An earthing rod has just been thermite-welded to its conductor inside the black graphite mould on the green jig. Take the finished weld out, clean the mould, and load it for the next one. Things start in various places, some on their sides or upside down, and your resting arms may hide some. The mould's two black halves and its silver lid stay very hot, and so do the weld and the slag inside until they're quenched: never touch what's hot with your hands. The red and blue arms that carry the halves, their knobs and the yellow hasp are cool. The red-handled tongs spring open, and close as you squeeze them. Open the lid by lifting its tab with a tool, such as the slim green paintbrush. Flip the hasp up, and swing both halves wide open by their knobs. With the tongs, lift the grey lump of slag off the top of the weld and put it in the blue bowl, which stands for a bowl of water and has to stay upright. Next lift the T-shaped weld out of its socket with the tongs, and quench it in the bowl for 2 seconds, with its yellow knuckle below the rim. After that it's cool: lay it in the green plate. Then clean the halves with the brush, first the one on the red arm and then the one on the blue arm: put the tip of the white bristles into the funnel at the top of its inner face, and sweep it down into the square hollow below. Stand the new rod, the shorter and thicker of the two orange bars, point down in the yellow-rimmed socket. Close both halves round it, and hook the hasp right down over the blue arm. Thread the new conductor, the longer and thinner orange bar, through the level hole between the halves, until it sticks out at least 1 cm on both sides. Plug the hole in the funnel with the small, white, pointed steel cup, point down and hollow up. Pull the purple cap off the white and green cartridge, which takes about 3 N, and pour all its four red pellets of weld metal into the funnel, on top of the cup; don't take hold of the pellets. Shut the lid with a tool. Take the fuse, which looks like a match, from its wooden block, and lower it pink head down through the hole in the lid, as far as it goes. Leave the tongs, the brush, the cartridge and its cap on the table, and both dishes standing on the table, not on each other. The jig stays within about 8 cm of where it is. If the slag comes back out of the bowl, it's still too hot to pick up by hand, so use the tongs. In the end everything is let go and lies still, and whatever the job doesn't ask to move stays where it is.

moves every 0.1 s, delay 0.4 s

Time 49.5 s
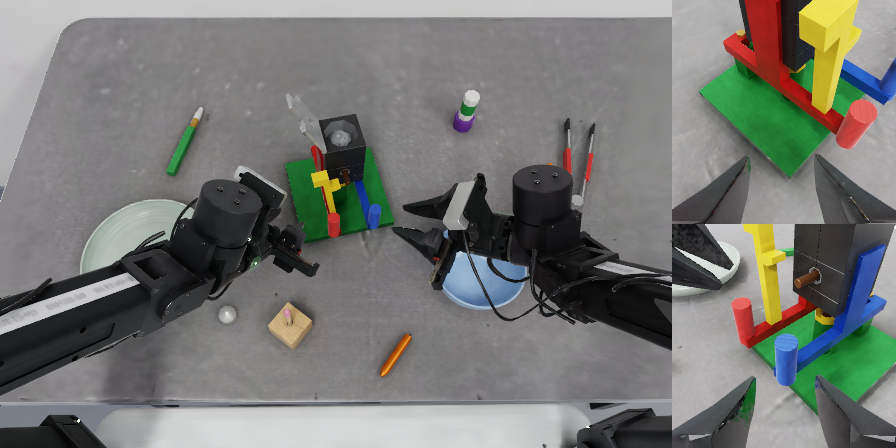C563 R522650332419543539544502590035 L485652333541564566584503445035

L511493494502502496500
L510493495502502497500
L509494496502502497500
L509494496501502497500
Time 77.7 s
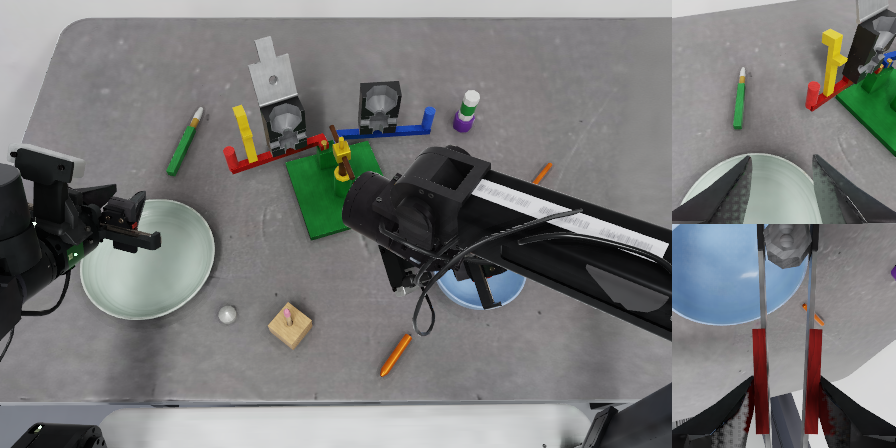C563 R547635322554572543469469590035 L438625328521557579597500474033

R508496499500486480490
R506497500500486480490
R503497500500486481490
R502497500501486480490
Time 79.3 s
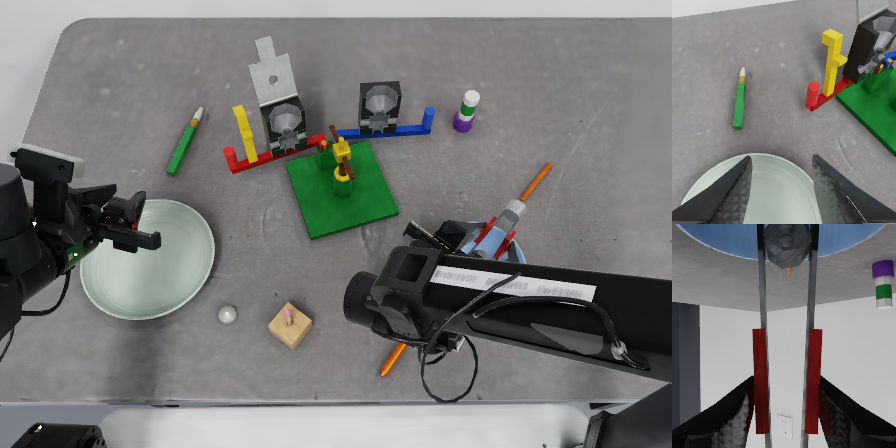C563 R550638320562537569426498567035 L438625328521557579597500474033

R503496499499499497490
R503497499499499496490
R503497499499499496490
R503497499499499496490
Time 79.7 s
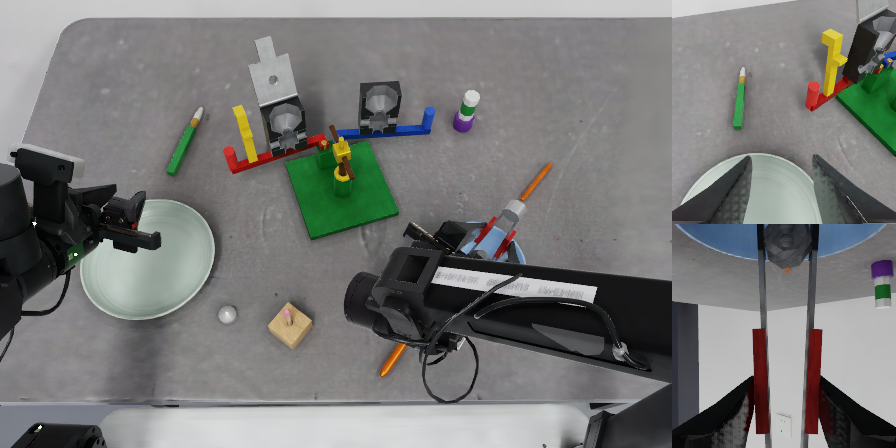C563 R550638321561537570425498567035 L438625328521557579597500474033

R503497499500499497490
R503497499500499497490
R503497500500499497490
R502508500500499496490
R502518500500499496490
R502525500500499497490
R502525501
R502519501501499497490
R502511500501499497490
R502507500501499497490
R502506500500499497490
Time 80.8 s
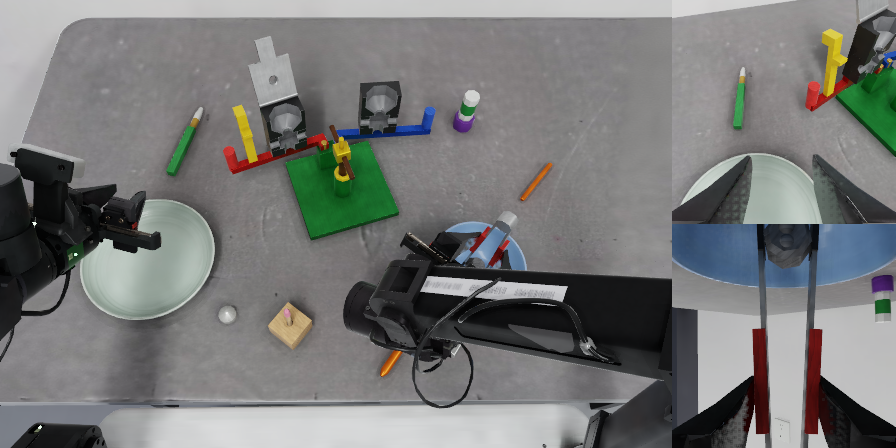C563 R550646320561537570425499566035 L438625328521557579597500474033

R503503500500499497490
R503503498
R503503497
R503503497
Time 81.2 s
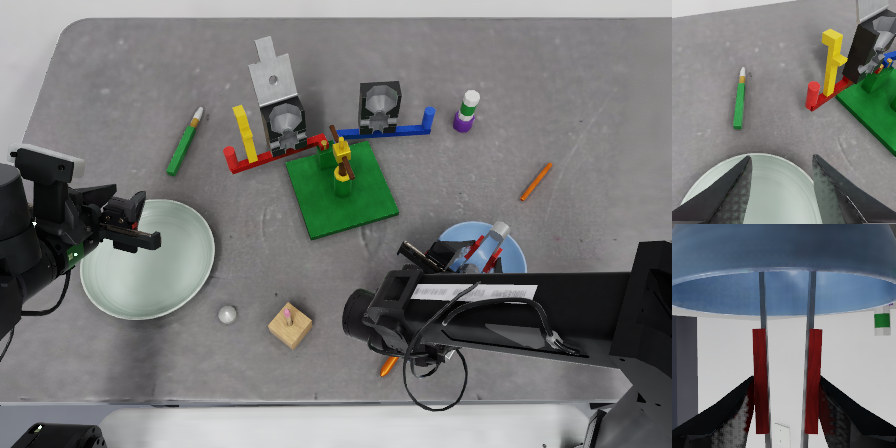C563 R550651321561535571425498566035 L438625328521557579597500474033

R503504497498501499514
R503503497
R504504497
R504501498498500498490
R504501498498500497488
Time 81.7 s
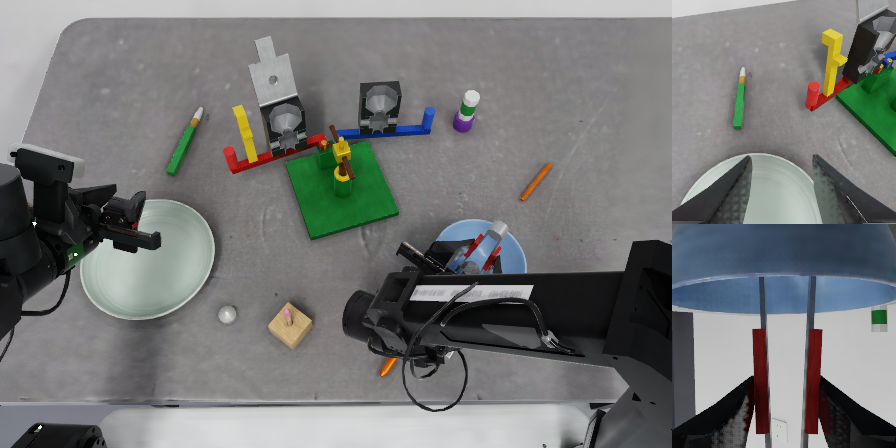C563 R550651321561534572424498565036 L438625328521557579597500474033

R504500498498500497493
R504500498498500497500
R503500498498500497500
R504500498
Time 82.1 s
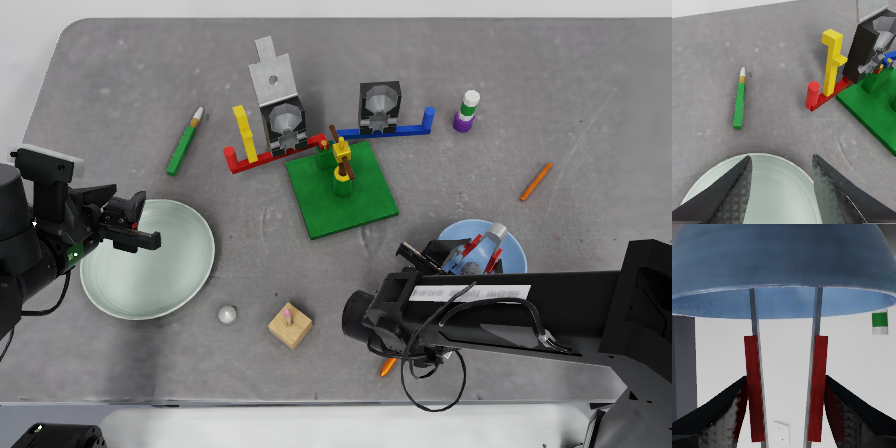C563 R550652321561535571425497566041 L438625328521557579597500474033

R504500498
R504500498
R504492498
R504484498
R503477499
R503477499
R503473498499500498462
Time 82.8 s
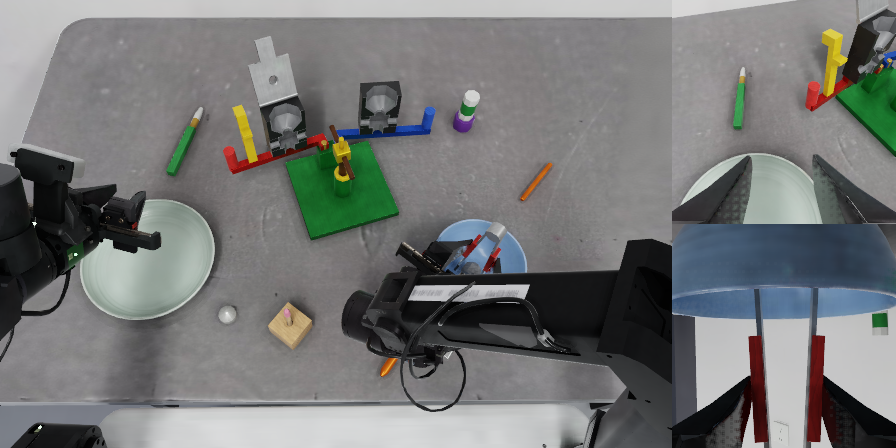C563 R550652321561535571425498566039 L438625328521557579597500474033

R503469498499500498462
R503479498499500498476
R503492498499499497478
R502498498499499497478
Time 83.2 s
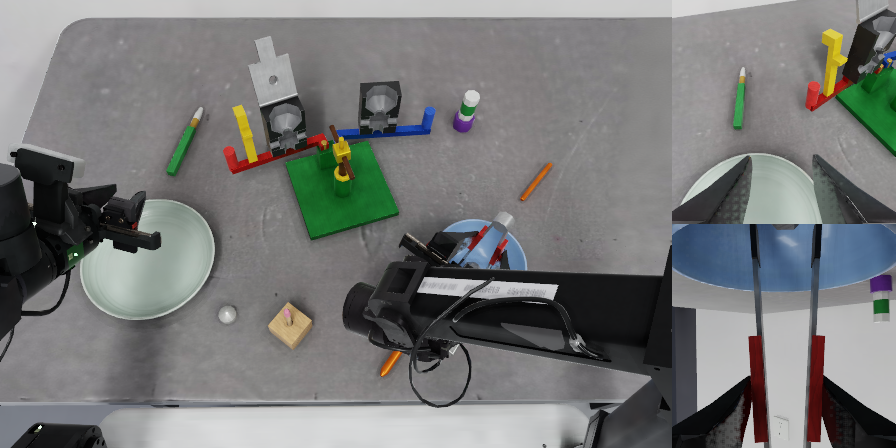C563 R550644321561535571425498566032 L438625328521557579597500474033

R501498498500499498478
R501498499
R502498499
R502498499
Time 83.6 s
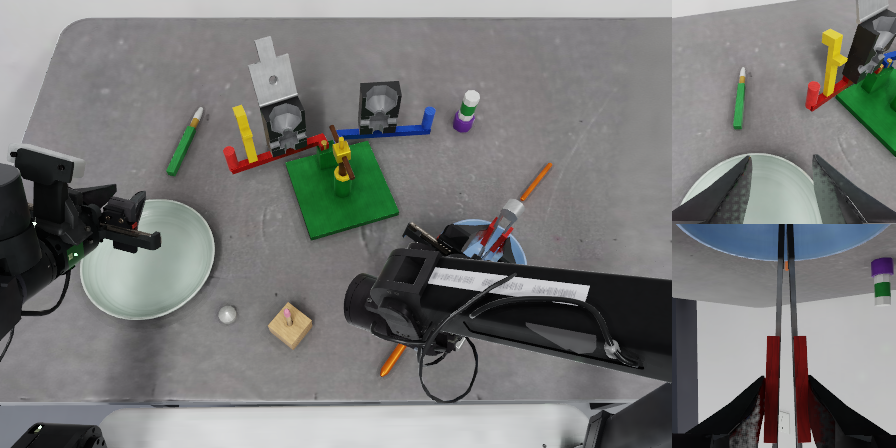C563 R550638321562535571425499566024 L438625328521557579597500474033

R502498499
R502498499
R502498499
R502498499
R502498500
R501497500
R500498500
R501498500
R503494500499503503490
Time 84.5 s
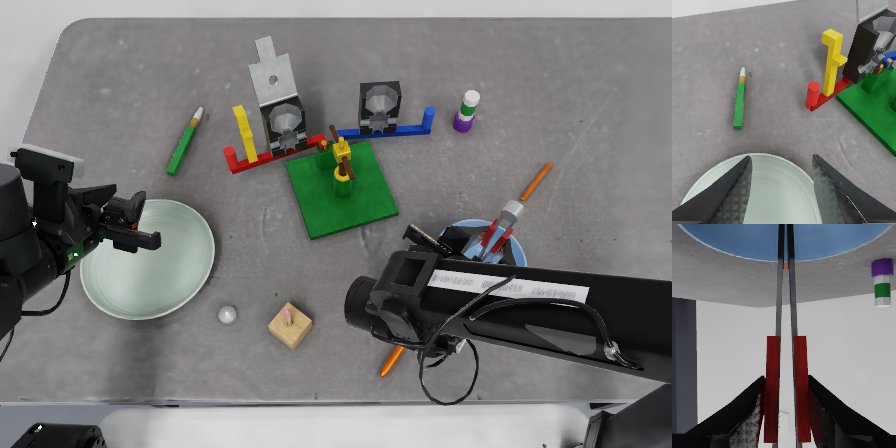C563 R551638321562535571425499566024 L438625328521557579597500474033

R506490500499507506490
R509495498498511511490
R511503496498514514490
R510507496498515516490
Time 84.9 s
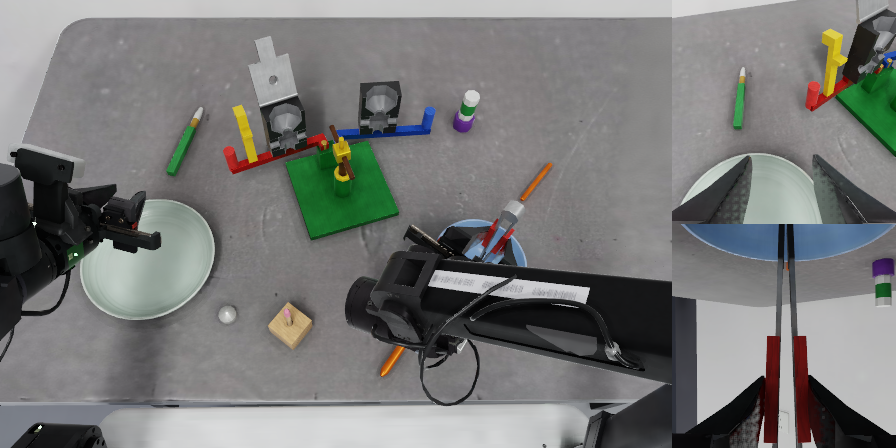C563 R551638321562535570425499566024 L438625328521557579597500474033

R509507496498514516490
R507507496498514517490
R504507497499514517490
R502506497499514518490
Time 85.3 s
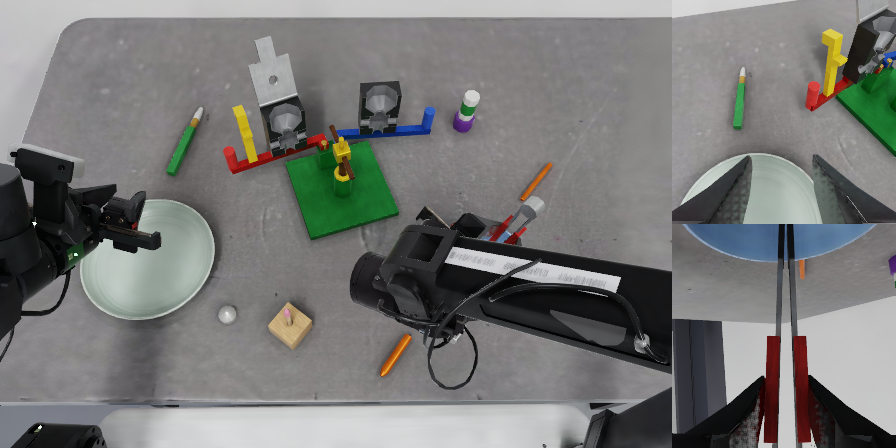C563 R554637320565545561436490576024 L438625328521557579597500474033

R501505497499514518490
R499504498499514518490
R498505499500513518490
R497504499500513519490
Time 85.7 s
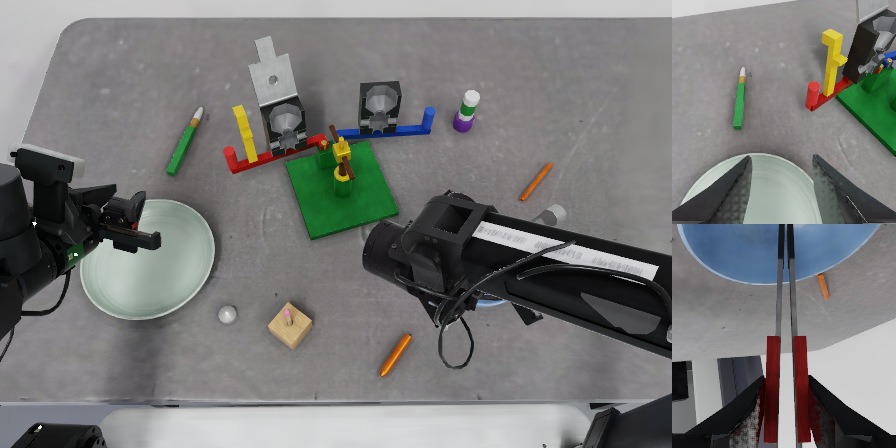C563 R557639319564560548453480586024 L438625328521557579597500474033

R495502500500513519490
R493500501501513519490
R493500501501513519490
R492498502501513520490
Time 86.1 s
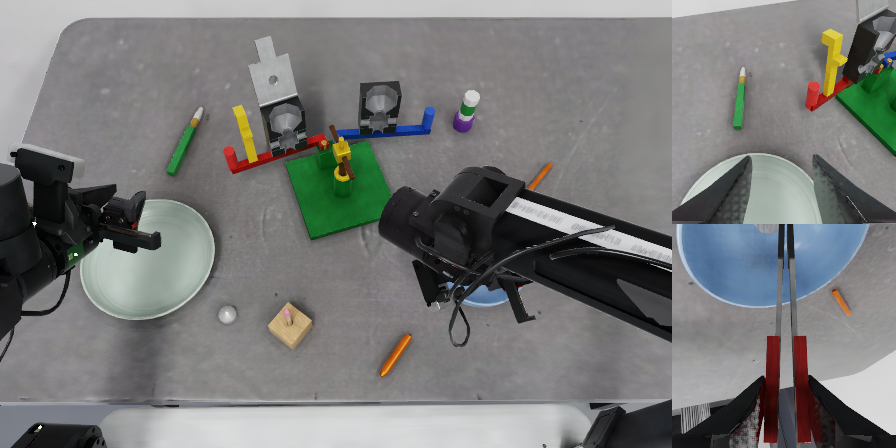C563 R557640319557574537474473593024 L438625328521557579597500474033

R490497503501512520490
R489495505502512520490
R488494505502512520490
R488491507502511521490
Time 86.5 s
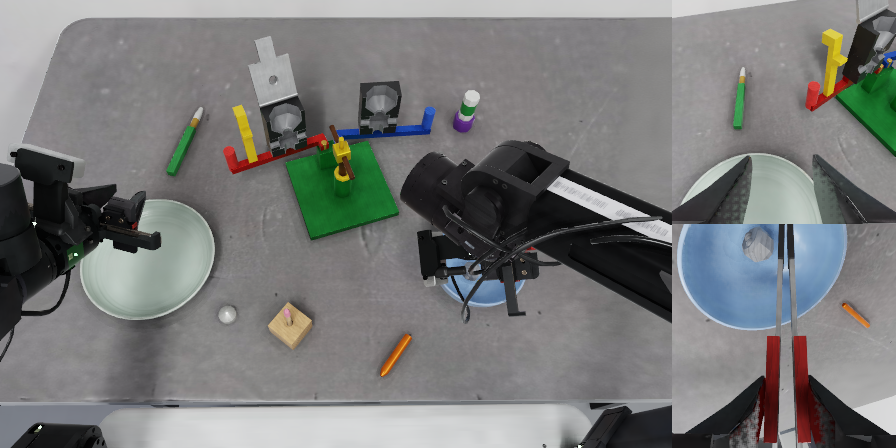C563 R556640319544585529496470595024 L438625328521557579597500474033

R487490508502510522490
R487490510502508522490
R486491511501506523490
R486496512500502523490
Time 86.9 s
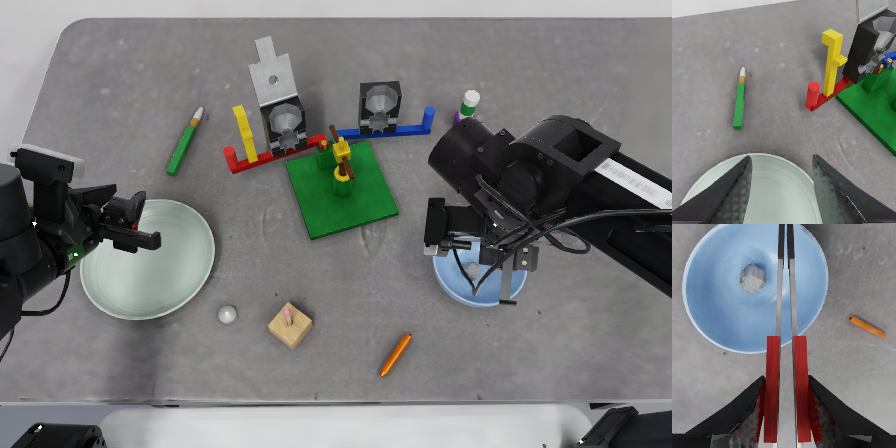C563 R554638320527593524518471594024 L438625328521557579597500474033

R486499513499497524490
R487505514497492522490
R487509514497489521490
R488513514497486520490
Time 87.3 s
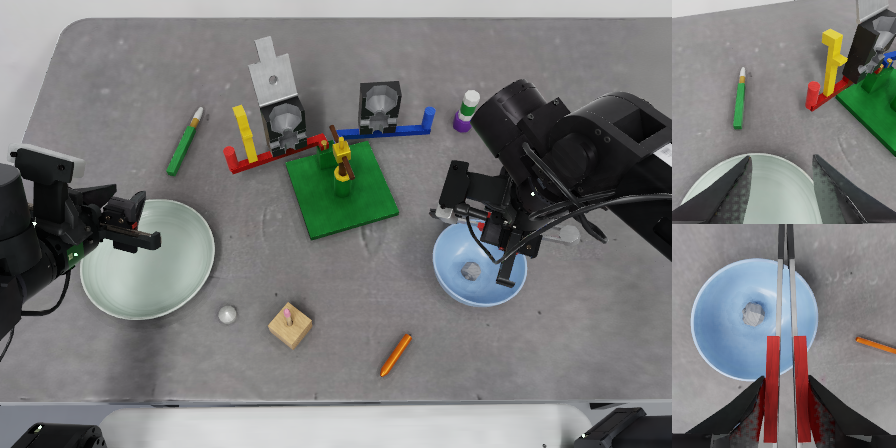C563 R552635322505597522535477591024 L438625328521557579597500474033

R490513514498484519490
R492511515502483519490
R494508514505484520490
R497505516508486521490
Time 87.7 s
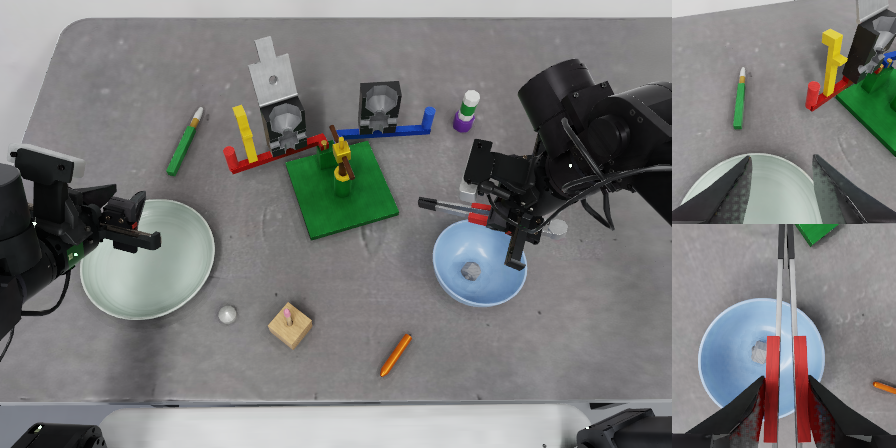C563 R550638326480597516533491594024 L438625328521557579597500474033

R499503517511487520490
R497505522512489520490
R495509526512491521490
R488516527507496516490
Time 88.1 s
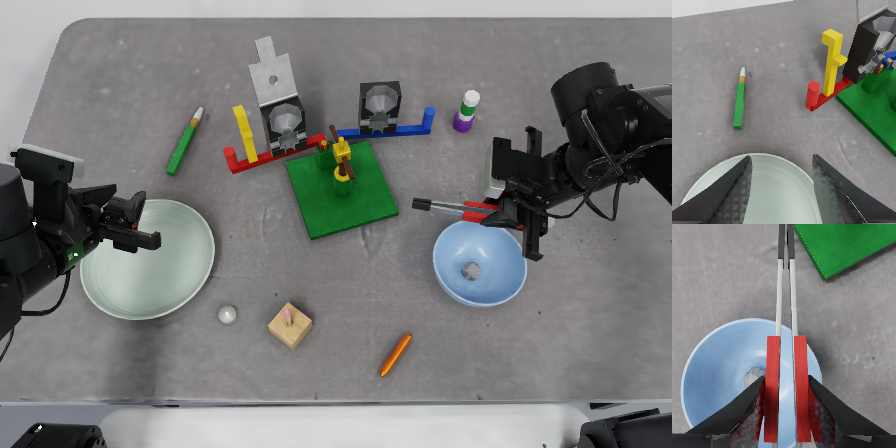C563 R549643331458590510518498598024 L438625328521557579597500474033

R482519526501501509490
R478520526497504506490
R485511518498503505490
R483509516498505503490
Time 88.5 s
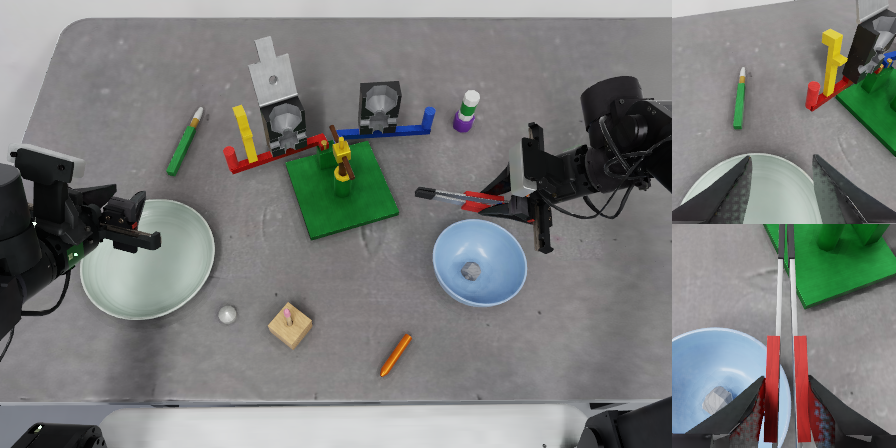C563 R550649338438578512509491599024 L438625328521557579597500474033

R480510515497506502490
R479514515496506501490
R484512513497506500490
R488507511498504501490
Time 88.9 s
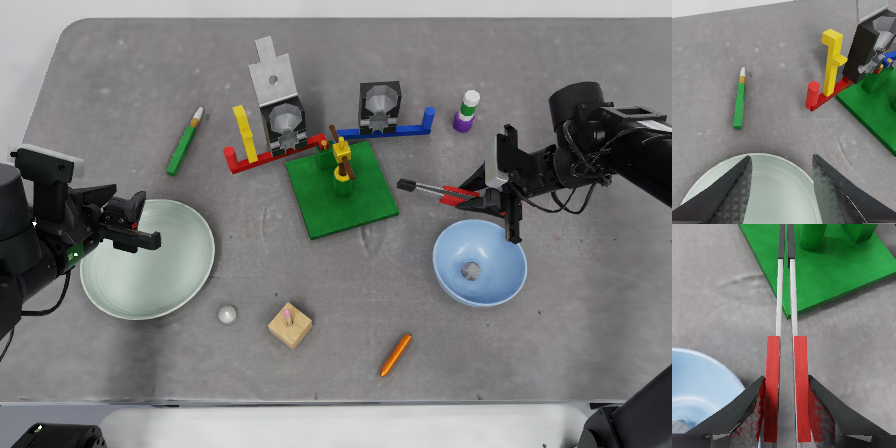C563 R545657345436576512513496599024 L438625328521557579597500474033

R488501510
R489497508
R488496507
R489496506502501501490
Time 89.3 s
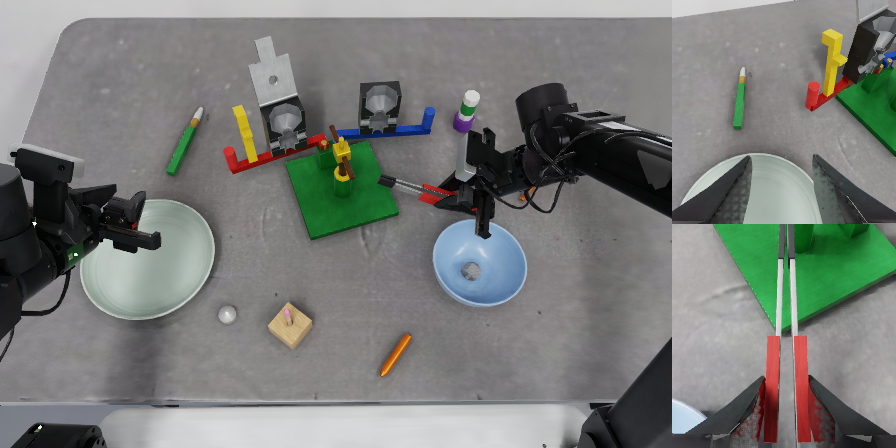C563 R538662348437577511520502598024 L438625328521557579597500474033

R490497506
R490497506
R490496506
R492496506
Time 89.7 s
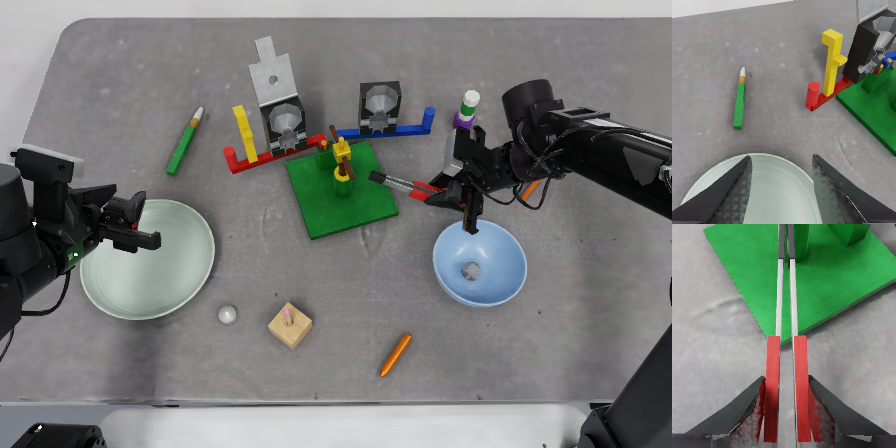C563 R535662349437577511521503598024 L438625328521557579597500474033

R495497505
R497498504
R497498504
R497498504
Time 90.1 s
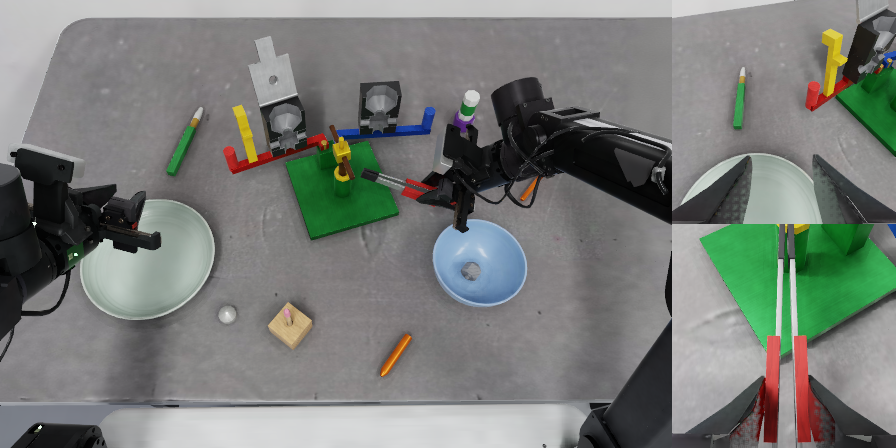C563 R532662350438577512522503597024 L438625328521557579597500474033

R497498504
R497498504
R497498504
R498498502
R498498501
R498498500
R498498500
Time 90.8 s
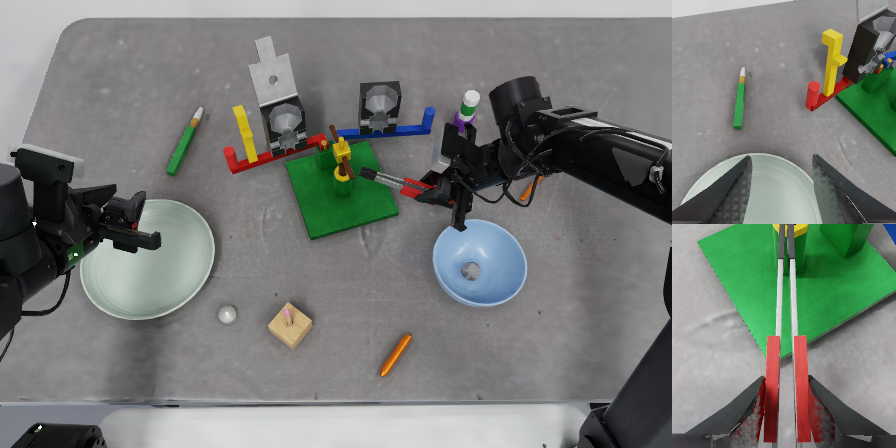C563 R532662351438577513522502597024 L438625328521557579597500474033

R498499500
R498498500
hold
hold
hold
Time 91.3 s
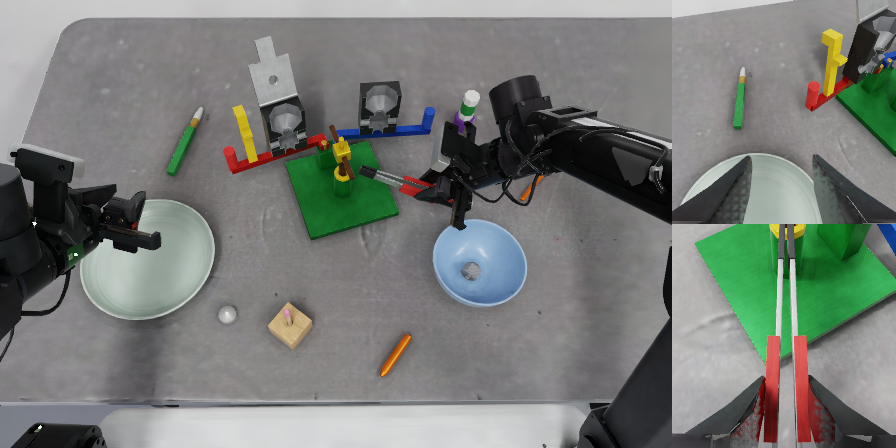C563 R532662351437577513522502597024 L438625328521557579597500474033

hold
hold
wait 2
R500500500499500500514
R500500500499500500511
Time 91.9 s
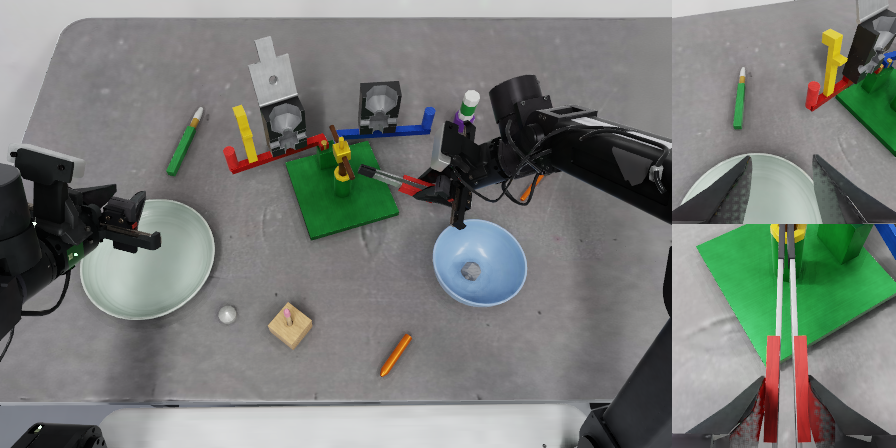C563 R531661351437576513522502598024 L438625328521557579597500474033

R500501499499500500508
R500501498
R501501499
hold
R493500501
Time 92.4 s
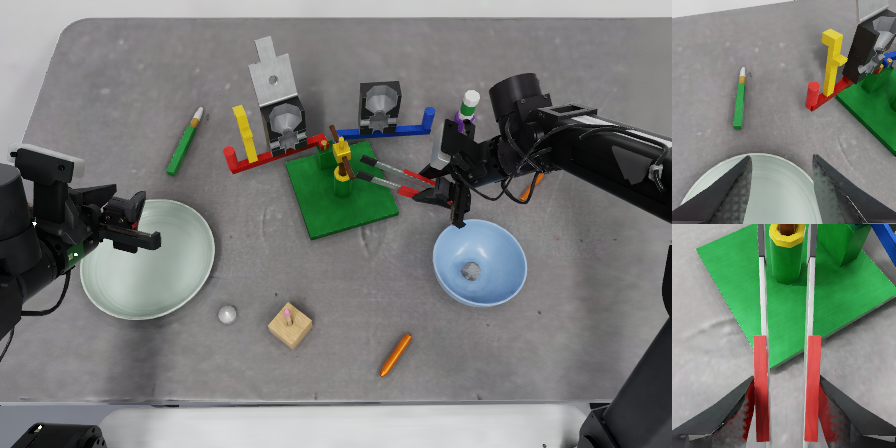C563 R531661352437576513522502598035 L438625328521557579597500474033

R488499503500500500500
R489499502
R493499504
R494499504
R493500503
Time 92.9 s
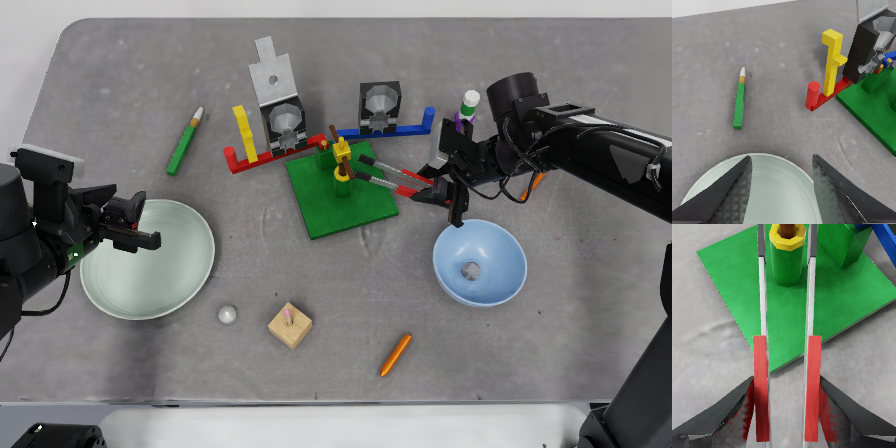C563 R529661352436576512522502598035 L438625328521557579597500474033

R497501502
R498501503
R497500504
R495499504
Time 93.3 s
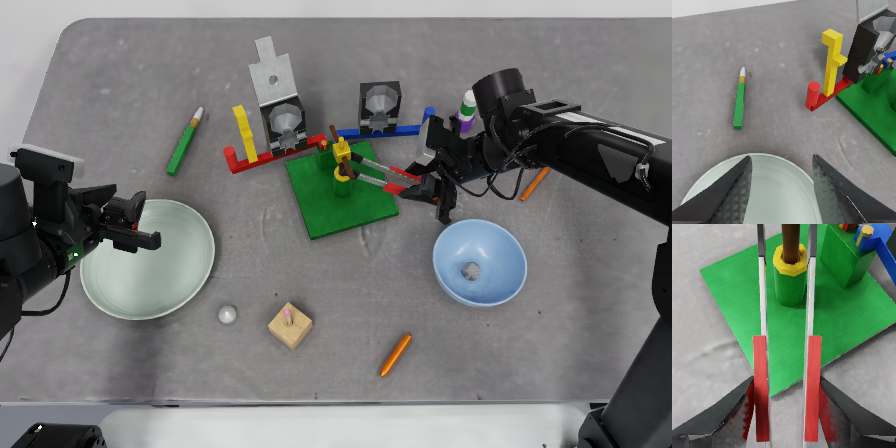C563 R525660352435575512521503598035 L438625328521557579597500474033

R495500503
R498501502
R501502502
R502502502
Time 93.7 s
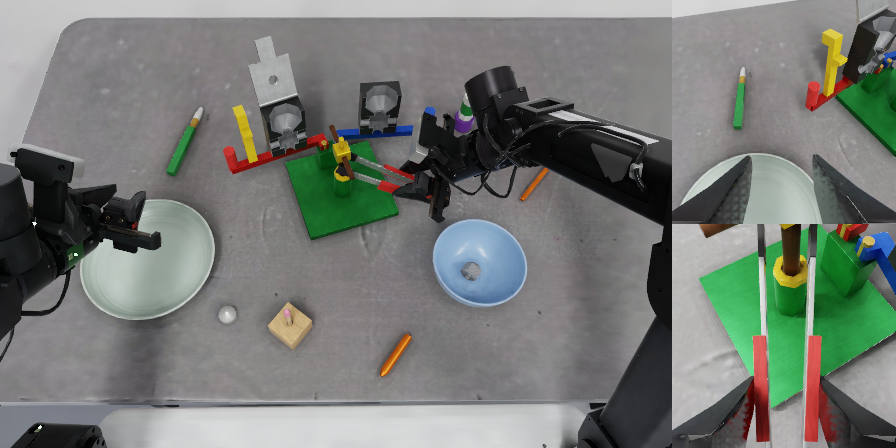C563 R523659353435575512521503598035 L438625328521557579597500474033

R502502502
R502502502
R502502502
R502502502
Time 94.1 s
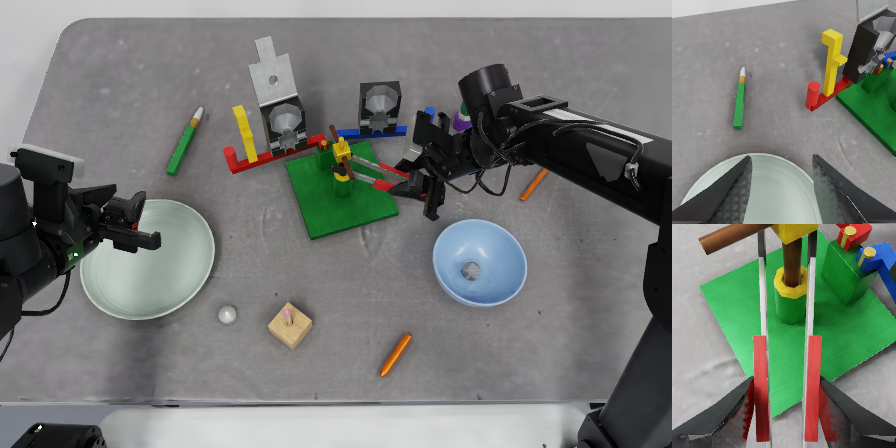C563 R522659353435575512521503598035 L438625328521557579597500474033

R502502502
R503502502
R502502502
R502502502
R502501502
R502501502
R503503503
R505505504
R504505503501500499465
R504503503502500499466
R502501501501500499473
R502502501501500499473
R502502501501500499473
R502494501
R502487501
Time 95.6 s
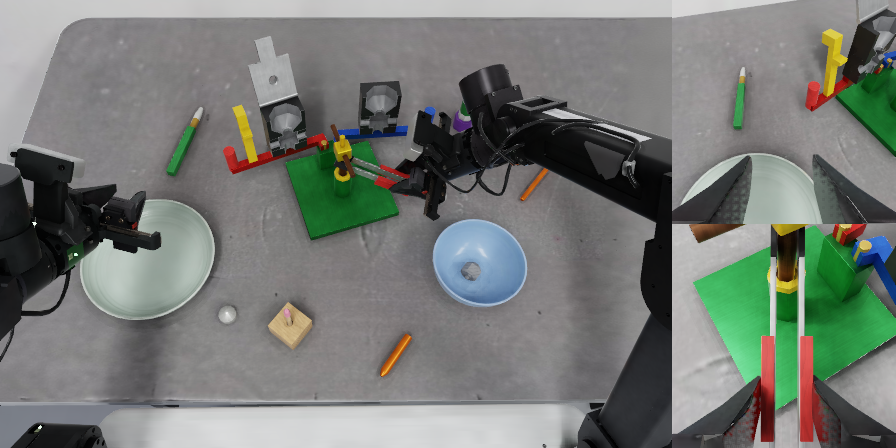C563 R522660354436576512522502598028 L438625328521557579597500474033

R502482500
R501480500
R502476497499500497490
R502472494498501495490
R504482483496502489490
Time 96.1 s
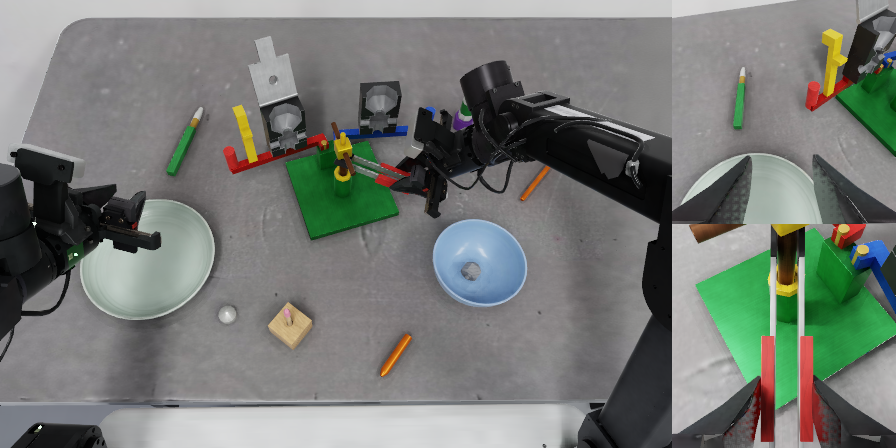C563 R522658354436576512522503598028 L438625328521557579597500474033

R506496474493503483490
R510503469491503479490
R514502470493503478490
R517497471495503478490
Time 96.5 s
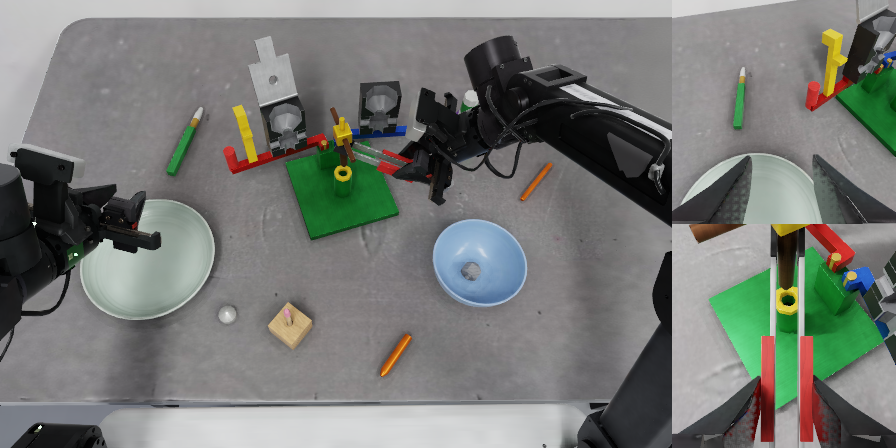C563 R522648353439578512522503597028 L438625328521557579597500474033

R519495471496503477490
R522492471497502477490
R525490471498501476490
R527486474500500476490
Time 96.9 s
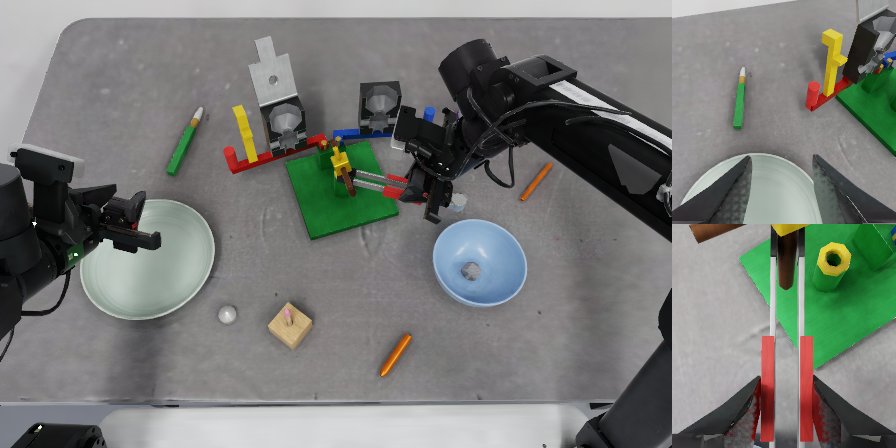C563 R525648341460592505526506597028 L438625328521557579597500474033

R529483477501499477490
R530482480503498477490
R530483481504498476490
R529485483505497476490
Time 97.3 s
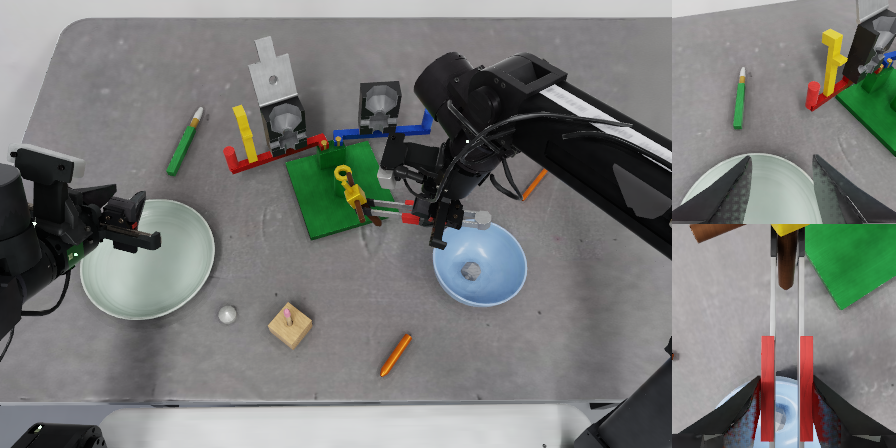C563 R531645331488599502527502596028 L438625328521557579597500474033

R529487485506496477490
R530490487506496477490
R530492488506496476490
R528495490508495476490
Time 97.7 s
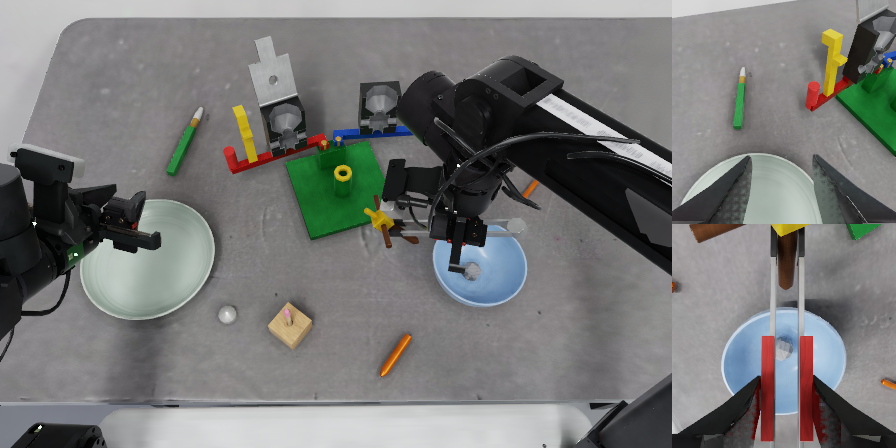C563 R540640323514599505523492597028 L438625328521557579597500474033

R527496492509494477490
R525496496510493478490
R524496499510492479490
R521494501511490479490
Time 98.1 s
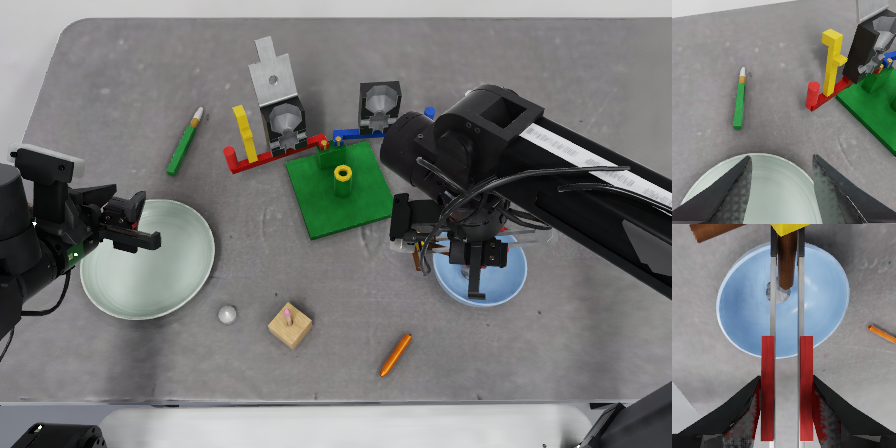C563 R548638317539591513513480597028 L438625328521557579597500474033

R518492502513489480490
R515490504514488482490
R513489505514488483490
R510487506514486483490
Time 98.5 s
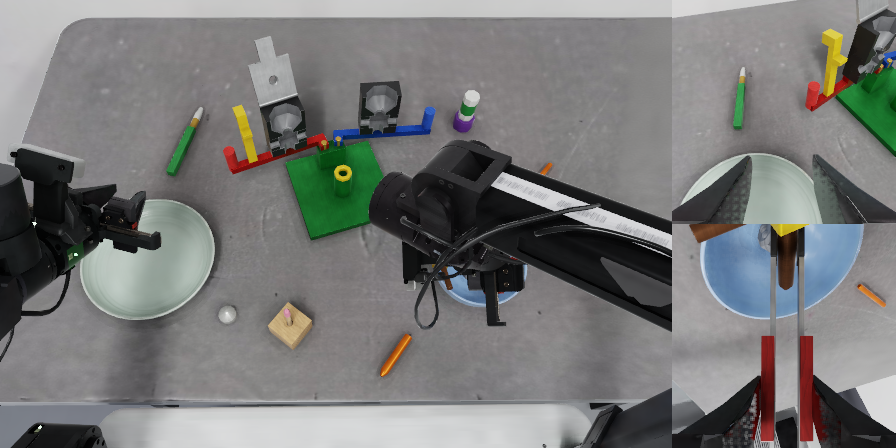C563 R555639314558577526498470595028 L438625328521557579597500474033

R508486507515485483490
R505485507515485484490
R503485507515484485490
R502490506512487489490
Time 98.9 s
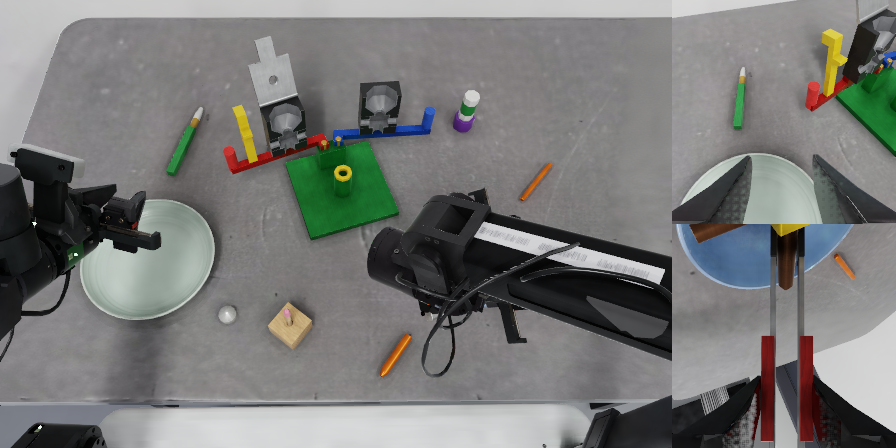C563 R559638314567560544478460589028 L438625328521557579597500474033

R501495505509491492490
R500498505507493494490
R499499504506494494490
R499497504505495495490
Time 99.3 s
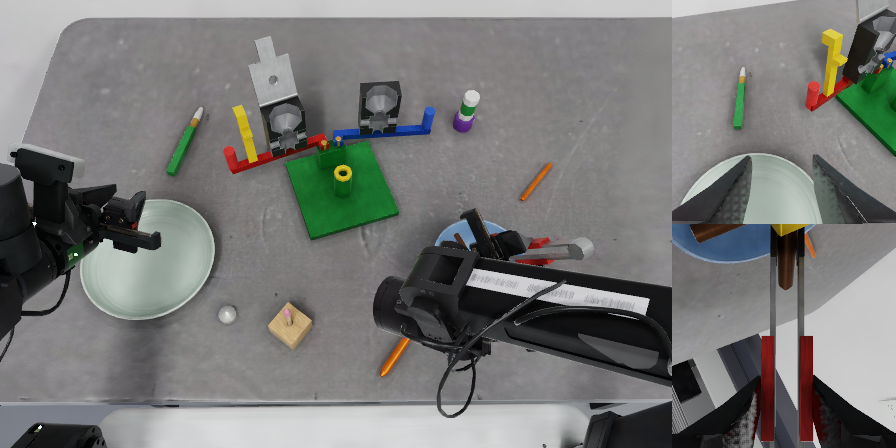C563 R560636314566542562456454577028 L438625328521557579597500474033

R500494504505496496490
R501492504504497497490
R501491504504497497490
R501492503503497496490
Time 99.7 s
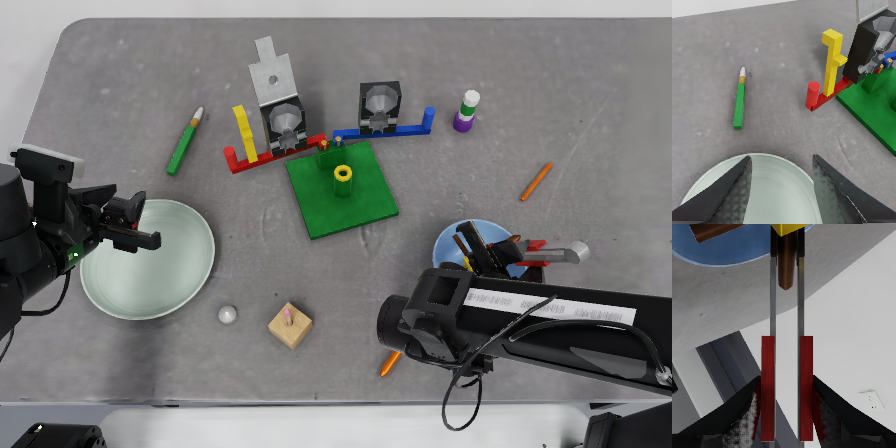C563 R560638315564536568450452572028 L438625328521557579597500474033

R501492503503497496490
R501492503503497496490
R501492503503497496490
R501492503503497496490
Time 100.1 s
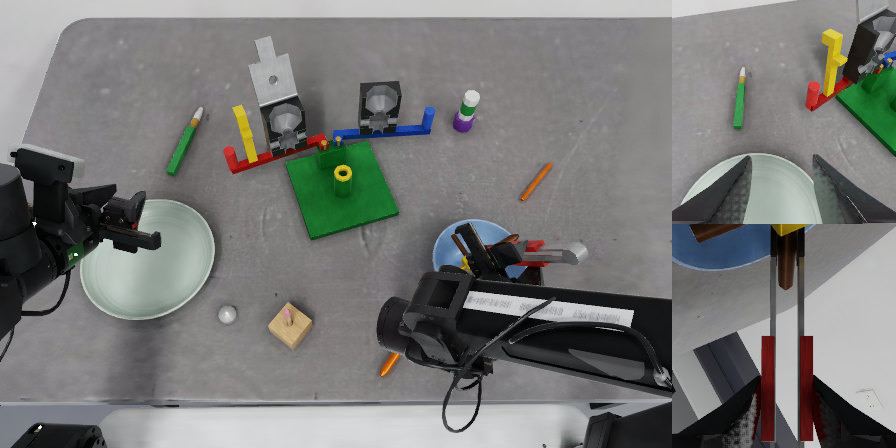C563 R560638315563536569450451571028 L438625328521557579597500474033

R501492503503497496490
R501494502502498496490
R501496501
R501498501
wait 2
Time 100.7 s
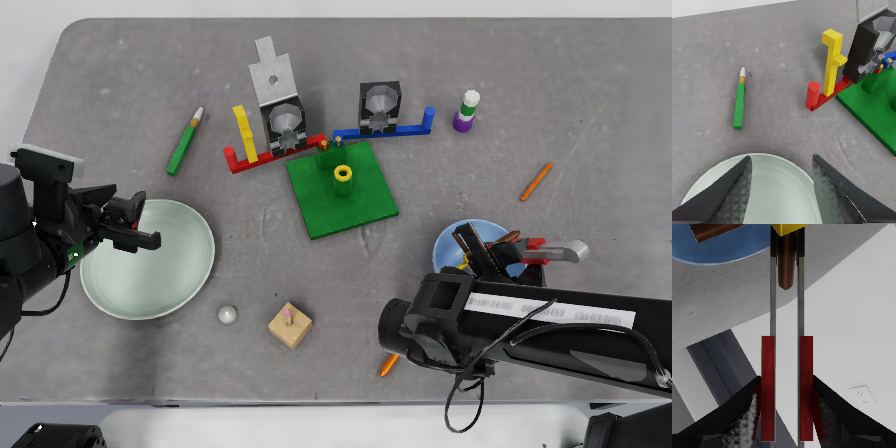C563 R560637315562533571447451569028 L438625328521557579597500474033

hold
hold
hold
hold
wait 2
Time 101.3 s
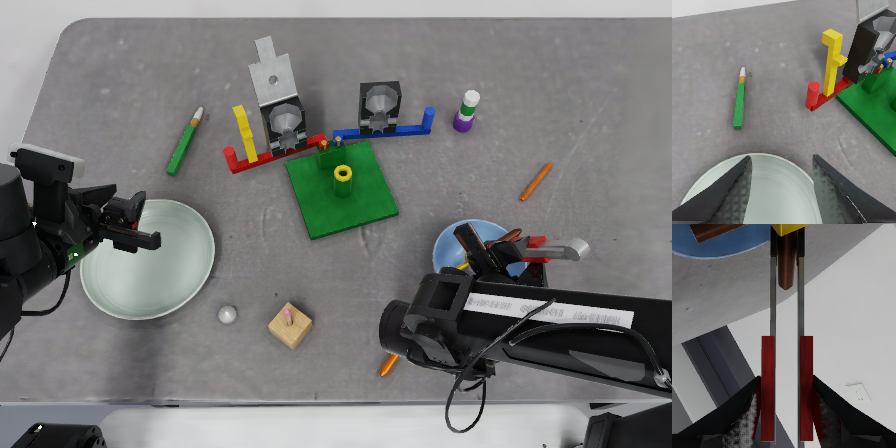C563 R560637315562532571446451569028 L438625328521557579597500474033

R500506500
R499512500500499498490
R498515500
R497513500501499499490
R497510500
R498506500
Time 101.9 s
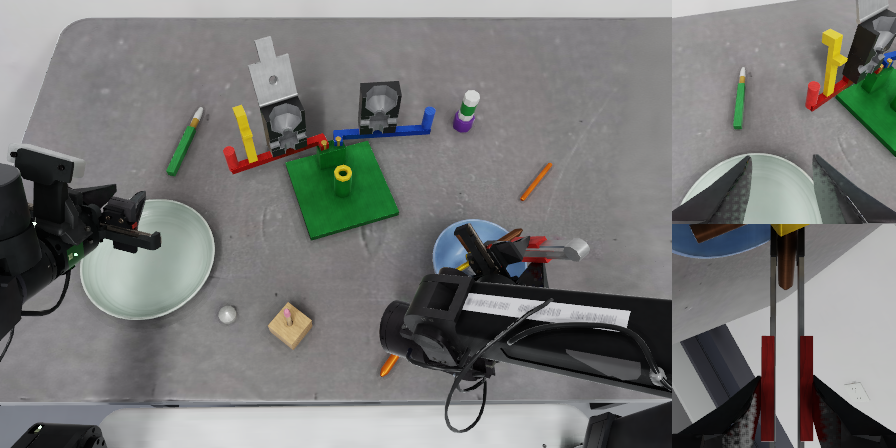C563 R561638316563531572445452569028 L438625328521557579597500474033

R498505500501499500490
R498507500
R498508500501498499490
R498508500
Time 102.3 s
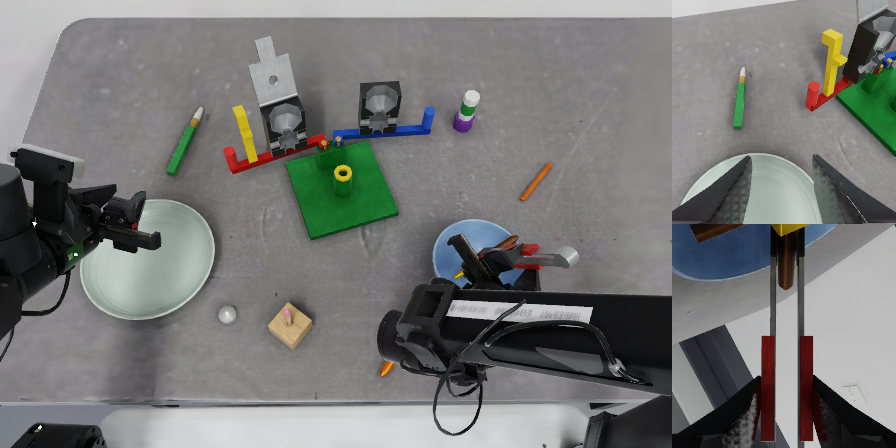C563 R560642315563529572443454568028 L438625328521557579597500474033

R498506500
R498503500
R499502499
R499502499
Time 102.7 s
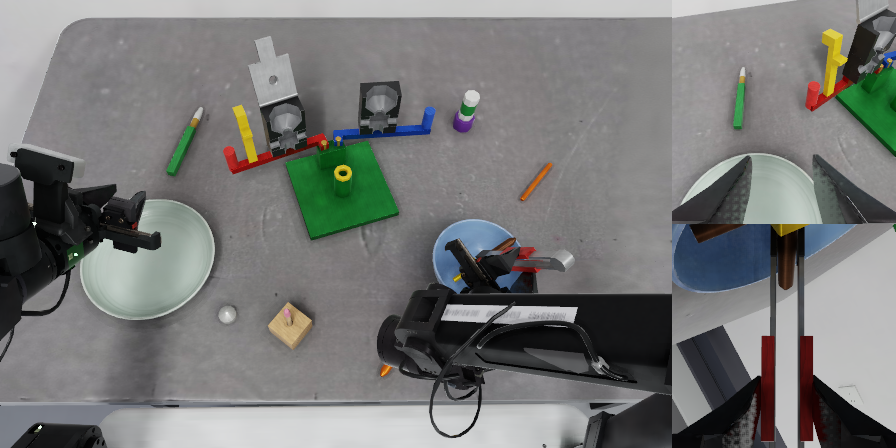C563 R560645315562528573442454567028 L438625328521557579597500474033

R500502499
R500502499
R500502499
R500502499
R500502499
R500502499
R500502499
R500502499
R500502499
R500502499
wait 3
